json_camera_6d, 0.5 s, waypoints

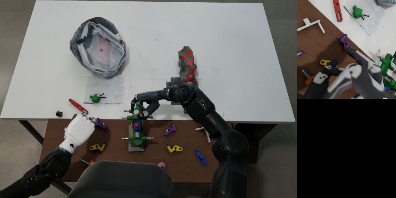R -49 60 1017, -68 73 -10, -71 -61 35, 18, tips -74 92 151, -80 133 160, -83 101 130, -110 121 131, -96 103 84. L -237 91 1027, 15 6 99, 72 -69 -7, 33, tips 65 95 155, 70 149 160, 74 111 130, 101 133 132, 88 112 84. Camera 1102, 1 -49 -87
{"right": {"position": [-0.049, 0.060, 1.017], "rotation": [-0.192, -0.312, -0.931, -0.709, -0.611, 0.351], "gripper": 0.018, "thumb": [-0.074, 0.092, 0.151], "index": [-0.080, 0.133, 0.160], "middle": [-0.083, 0.101, 0.130], "ring": [-0.110, 0.121, 0.131], "little": [-0.096, 0.103, 0.084]}, "left": {"position": [-0.237, 0.091, 1.027], "rotation": [-0.676, -0.722, 0.150, 0.721, -0.689, -0.071], "gripper": 0.033, "thumb": [0.065, 0.095, 0.155], "index": [0.070, 0.149, 0.160], "middle": [0.074, 0.111, 0.130], "ring": [0.101, 0.133, 0.132], "little": [0.088, 0.112, 0.084]}}

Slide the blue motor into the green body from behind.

{"right": {"position": [-0.053, 0.076, 1.002], "rotation": [-0.155, -0.281, -0.947, -0.735, -0.607, 0.301], "gripper": 0.000, "thumb": [-0.074, 0.092, 0.151], "index": [-0.080, 0.133, 0.160], "middle": [-0.083, 0.101, 0.130], "ring": [-0.110, 0.121, 0.131], "little": [-0.096, 0.103, 0.084]}, "left": {"position": [-0.237, 0.091, 1.027], "rotation": [-0.676, -0.722, 0.150, 0.721, -0.689, -0.070], "gripper": 0.040, "thumb": [0.065, 0.095, 0.155], "index": [0.070, 0.149, 0.160], "middle": [0.074, 0.111, 0.130], "ring": [0.101, 0.133, 0.132], "little": [0.088, 0.112, 0.084]}}
